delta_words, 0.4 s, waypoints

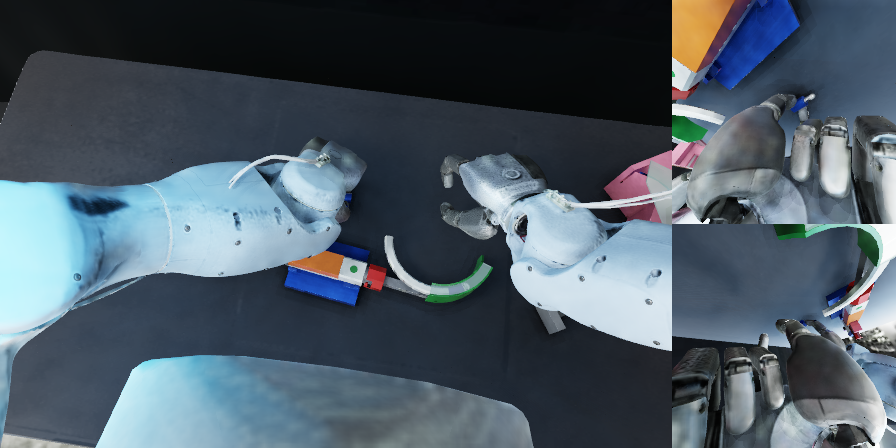R 161 705 291, -26 94 20, -18 16 -97, 24, tips -52 -77 197, -48 -106 196, -27 -76 98, -7 -80 92, 11 -87 83. L 16 764 311, 0 100 0, 12 0 99, 12, tips -43 86 193, -44 107 193, -22 76 100, -3 78 94, 16 85 83. Camera 773, 0 94 33, 100 0 0

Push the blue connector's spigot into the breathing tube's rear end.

R right 0 tipaway 0 open 3t500500500i500500500 L up 10 tipaway 0 close 12m500500500
